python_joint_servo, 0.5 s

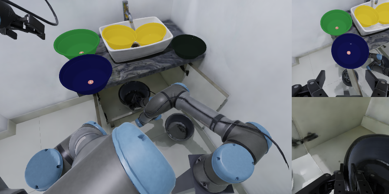R joints -56 -199 -53 29 114 -30, 657 97 369, 35 71 -61, 93 -35 13, 19. L joints -46 -54 -109 -86 72 41, 374 369 1237, 49 1 -87, 0 -100 -1, 88. Camera -108 4 1555, 58 -4 -82, -4 -100 3
right.servo_j([-0.985, -3.475, -0.928, 0.500, 1.983, -0.518])
right.gripper.move(0.019)
left.servo_j([-0.794, -0.939, -1.900, -1.496, 1.253, 0.715])
left.gripper.move(0.088)

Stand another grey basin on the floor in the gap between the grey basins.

right.servo_j([-0.992, -3.446, -0.956, 0.495, 2.001, -0.509])
right.gripper.move(0.000)
